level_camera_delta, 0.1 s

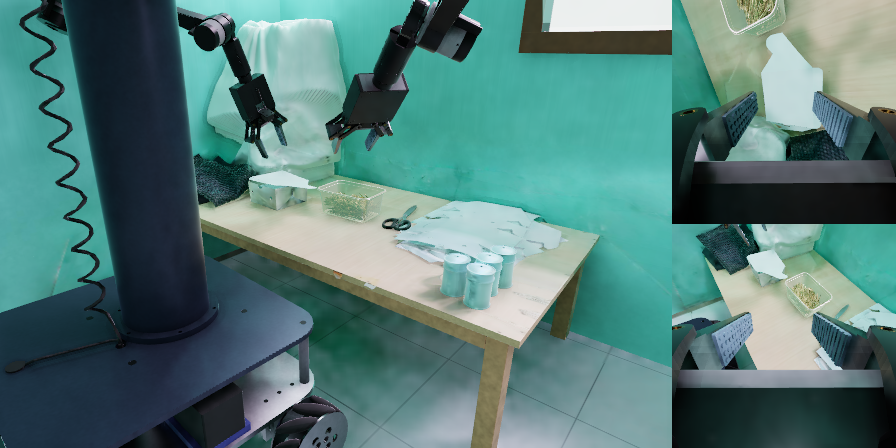R 34 201 973, -23 69 69, 95 -1 32, 67. L -177 277 1305, 28 93 25, -69 38 -62, 64. Camera 452, 0 36 93, 100 0 0

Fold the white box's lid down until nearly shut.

done
